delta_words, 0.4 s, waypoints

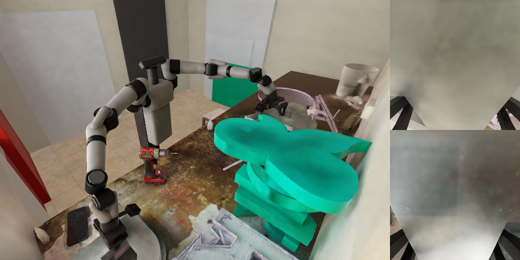R -300 711 340, -16 98 -9, 74 6 -67, 70. L 445 514 917, 40 91 -3, -44 23 87, 86. Camera 804, 0 56 83, 100 0 0

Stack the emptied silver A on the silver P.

R open 18 L down 1 tipaway 0 close 40
